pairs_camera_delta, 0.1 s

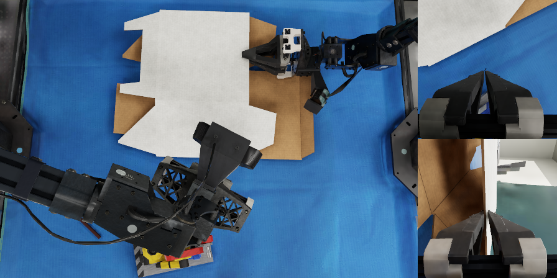R 84 -172 760, -99 0 11, -10 -18 -98, 3. L 4 65 628, 20 -21 96, 88 46 -8, 0. Camera 789, 2 -20 -98

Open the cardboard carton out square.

R: position x=+15 y=-15 z=+2 rotation rx=-0.3 ry=-0.3 rz=+0.3 grip=-3 | L: position x=+10 y=-13 z=+26 rotation rx=+1.3 ry=-1.6 rz=-7.1
